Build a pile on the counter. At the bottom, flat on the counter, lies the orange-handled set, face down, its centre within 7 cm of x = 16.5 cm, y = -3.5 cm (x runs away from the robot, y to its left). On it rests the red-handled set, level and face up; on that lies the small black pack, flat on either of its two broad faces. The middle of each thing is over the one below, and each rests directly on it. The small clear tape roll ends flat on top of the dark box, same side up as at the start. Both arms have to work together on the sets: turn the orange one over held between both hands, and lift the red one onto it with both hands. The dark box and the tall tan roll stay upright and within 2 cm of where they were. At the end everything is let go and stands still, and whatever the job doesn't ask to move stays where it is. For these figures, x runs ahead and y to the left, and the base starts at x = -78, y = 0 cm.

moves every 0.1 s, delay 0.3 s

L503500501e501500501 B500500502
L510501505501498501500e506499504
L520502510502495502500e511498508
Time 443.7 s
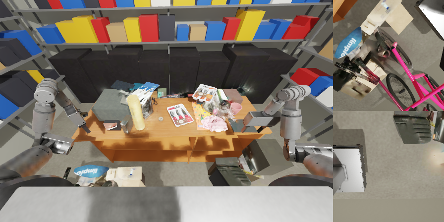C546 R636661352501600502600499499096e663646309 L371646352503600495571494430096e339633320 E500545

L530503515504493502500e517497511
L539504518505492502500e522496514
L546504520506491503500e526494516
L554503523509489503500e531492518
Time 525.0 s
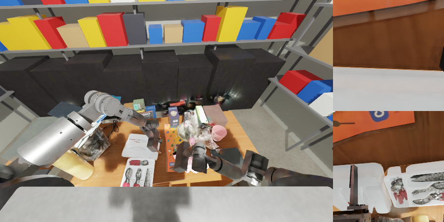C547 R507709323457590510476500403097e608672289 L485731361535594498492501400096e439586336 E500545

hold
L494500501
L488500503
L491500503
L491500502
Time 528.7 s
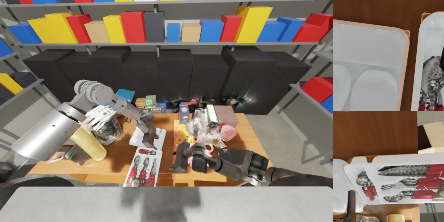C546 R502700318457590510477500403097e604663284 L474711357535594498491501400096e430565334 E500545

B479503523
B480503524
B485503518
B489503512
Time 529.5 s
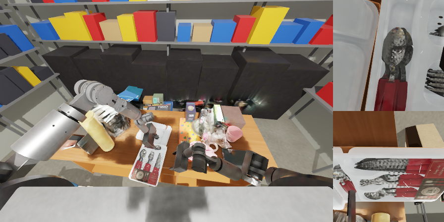C546 R505701322457590510476500403097e606664288 L476713362535594498491501400096e433566340 E500545

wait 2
L495500497500501501500e501498499
L481500488501503504500e504491497
L463499478502505509500e507483494
L447496471502506512500e509477491
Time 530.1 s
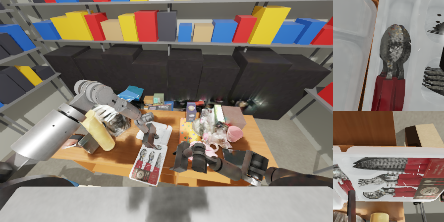C546 R505700325458590511476500403097e606663291 L476712365534594497490501400096e434564342 E500545

L436491468502506514500e511474489
L430487469502506515500e511474488
L434484471502506514500e509477488
L446484478502504512500e507481490
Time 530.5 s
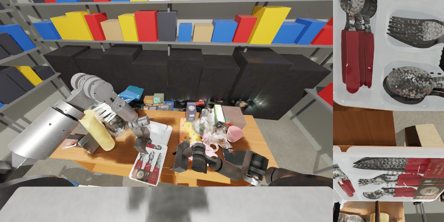C546 R505700325458590511476500403097e606663291 L458711354521598498483502402096e436558339 E500545

L467489487501502507500e505489493
L489496495e502496498
L498499500
hold
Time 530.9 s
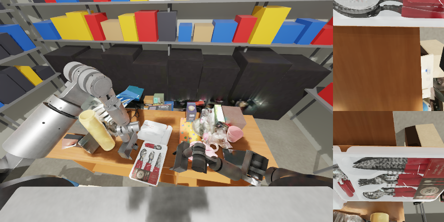C546 R505700325458590511476500403097e606663291 L433705344502600500476500403096e440549335 E500545

hold
hold
R495507500e498500500
R483526501e493499500
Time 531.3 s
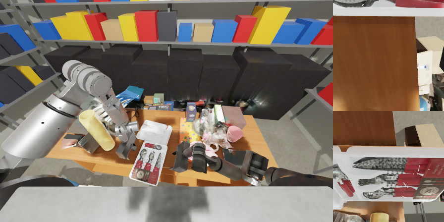C546 R505700325458590511476500403097e606663291 L431704343501600500475500403096e440548334 E500545

R474546502499501500500e489499499
R475555502e487499498
R480552503e487499498
R489535502501500499500e491499499
R496513500e496500500
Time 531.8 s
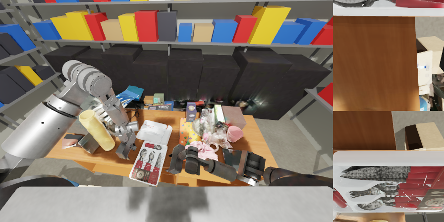C546 R496718326457590510475499403097e603663291 L431704343501600500475500403096e440548334 E500545

hold
hold
hold
hold
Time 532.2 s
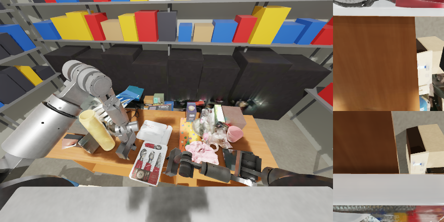C546 R493726327458590511475500403097e600662290 L431704343501600500475500403096e440549335 E500545

L500514501e500514503
L502545502e499544510
L501568499e496566513
L498557495e495556508
L497525495e498525503
L499505499
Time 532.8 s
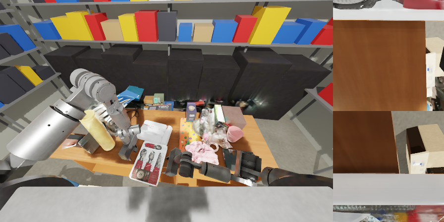C546 R493726327458590511475500403097e600662290 L432720344501600501475501403096e440560337 E500545

hold
hold
hold
R499500501 L501500500
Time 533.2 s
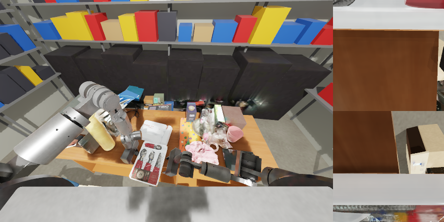C546 R493726327458590511475500403097e600662290 L431726343501600500475500403096e439570338 E500545

R498500501 L502500499
R498500500 L502501499
R498501501e494502490 L503501500
R498501501e493502488 L503500500
R497500499 L502500499
R497500500 L502500499
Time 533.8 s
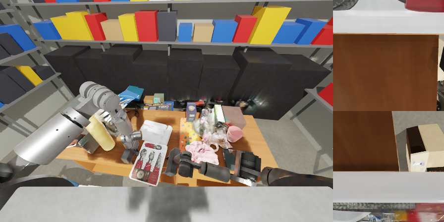C546 R492726328458590511475501403097e599662290 L432727343501600500475500403096e440570338 E500545

R497500501 L503500499
R498500501 L502500499
R498500501 L502501500
hold
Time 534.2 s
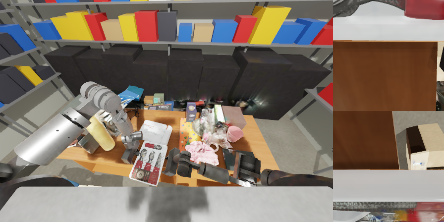C546 R491726327458590511474500403097e597662287 L433726343501600500475500403096e441570337 E500545

R498500500 L501500499
L502500499
R498501501 L502500499
R498501501 L502500499
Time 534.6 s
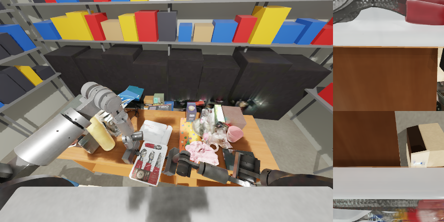C546 R491726327458590511474500403097e596662288 L434727343501600500475500403096e442570336 E500545

hold
R498500500 L501501500
R498500500 L502501500
R498500501 L502500499
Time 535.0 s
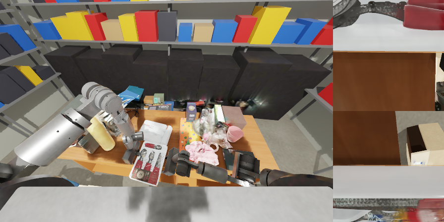C546 R490726328458590511474500403097e596662288 L434726342501600500475500403096e443570336 E500545

L502500499
R498500500e497501496
R498500500e497501496 L501500500
R498500500 L502500500
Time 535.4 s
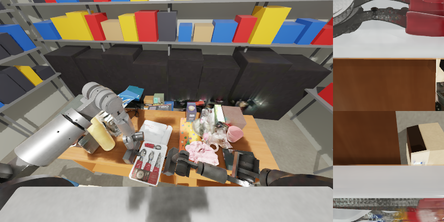C546 R490726328458590511474500403097e595661288 L435726342501600500475500403096e443570335 E500545

R500500500 L500500500
L500500500
R500500501 L500500500
R501501501
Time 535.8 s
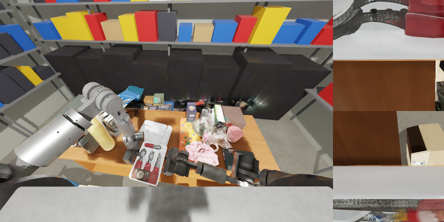C546 R489726328458590511475500403097e594661287 L435726342500600500475500403096e443570335 E500545

R502501500
hold
R500501501 L501501499
R499501501 L502501499
R499499500 L501499500
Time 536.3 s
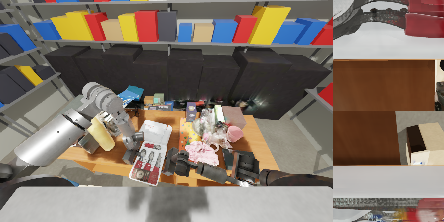C546 R489726328458590511475500403097e594662287 L435726342500600500475500403096e443570335 E500545

R499498501 L501497500
R499498501 L501498500
R500499500
hold
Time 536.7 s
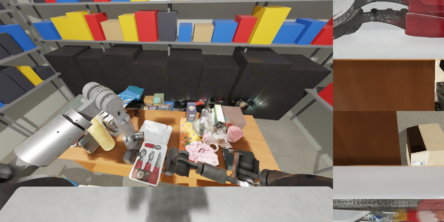C546 R490726328458590511475500403097e594662287 L435726342501600500475500403096e444570335 E500545

hold
hold
R499500501
R498500501 L501500499
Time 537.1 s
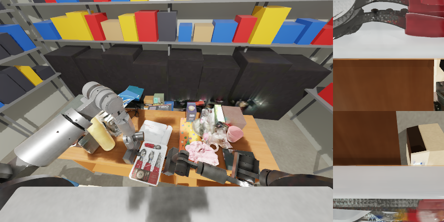C546 R490726328458590511475500403097e594661287 L435726342500600500475500403096e444570334 E500545

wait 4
R499499501 L501500500
R498498501 L502499500
R498492500 L501493499
R499487500 L501488499
R499486501 L501486500
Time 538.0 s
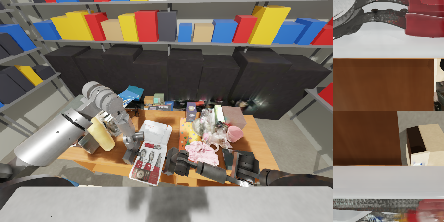C546 R490726328459591511475500403097e594661287 L435725342500600500475500403096e444568334 E500545

R498486501 L501486500
R499485501 L502487500
R499485501 L501487500
R498486501 L501486500
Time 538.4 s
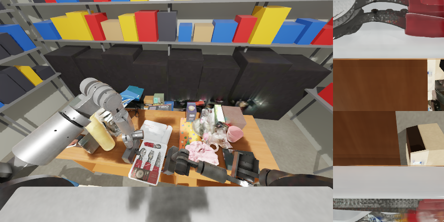C546 R490721328459591511475500403097e594661288 L435720342500600500475500403096e444564334 E500545

R499486501 L501486500
R499491507e501497511 L501493506
R499497513e501496514 L502499512
R500499516 L502500514
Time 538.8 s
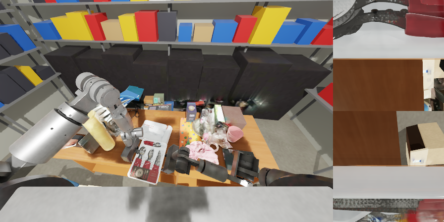C546 R490714328459591511475500403097e593660290 L435714342500600500475500403096e444559333 E500545

R499499515 L502500514e496501504
R499499515 L502501514e495502505
R500500514 L502501513
R500499515 L501501513
